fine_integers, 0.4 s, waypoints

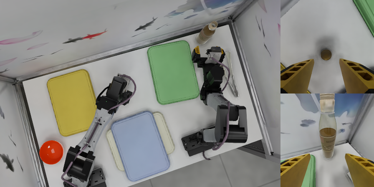R 398 -462 117, 90 -34 -27, -35 -93 -1, 83. L 356 -11 56, 26 -25 -93, -67 -74 1, 59. Camera 230 -65 1212, 7 -3 -100, -34 -94 0
39841,-46238,11749,23055,-4282,17535,8326,35569,-1133,5611,27631,-10617,5018,5941

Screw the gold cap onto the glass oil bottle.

46310,-48751,10731,21117,-3874,19409,8434,35595,-707,748,27829,-10637,4798,5830
